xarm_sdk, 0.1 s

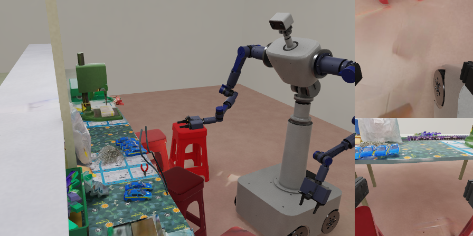R 673 -425 68, 94 -34 -8, -34 -94 -1, 82. L 337 412 -208, 34 -1 -94, 1 -100 2, 82. Base. Camera 1694 1323 857, -47 -82 -34, -87 50 0
right.set_servo_cartesian([672.7, -425.1, 68.5, -173.5, -85.4, -26.4])
right.set_gripper_position(850)
left.set_servo_cartesian([337.0, 412.5, -208.2, 179.0, -20.2, 0.9])
left.set_gripper_position(850)
base.move(0.0, 0.0, 0.0)

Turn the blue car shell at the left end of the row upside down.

right.set_servo_cartesian([672.8, -425.2, 68.7, -173.1, -85.4, -26.7])
base.move(9.5, 2.1, 0.6)
